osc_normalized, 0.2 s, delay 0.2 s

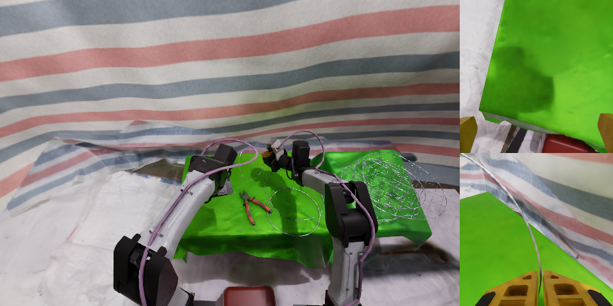R 560 -57 122, 62 72 -31, 78 -62 11, 3. L 329 167 185, 38 25 -89, 32 -94 -13, 94. Camera -54 67 790, 68 3 -73, 4 -100 -1

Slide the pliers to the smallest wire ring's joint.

[0.032, -0.064, 0.033, -0.014, -0.088, 0.008, 1.00, 0.042, -0.097, -0.084, 0.037, -0.056, 0.041, -1.00]
